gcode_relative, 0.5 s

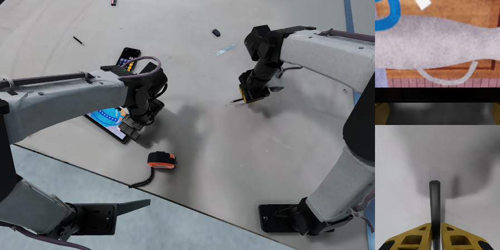R 381 -212 40, 2 1 -100, -96 -27 -2, 6. L 296 144 21, 9 11 -99, 83 -55 2, 94. Camera 69 2 561, 37 -1 -93, -1 -100 1

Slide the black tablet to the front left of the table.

T1 G91 G1 X1.0 Y-39.9 Z-1.2 A-0.1 B1.2 C0.1 S0.0
T2 G91 G1 X42.4 Y41.1 Z0.0 A0.2 B-0.1 C8.6 S94.0
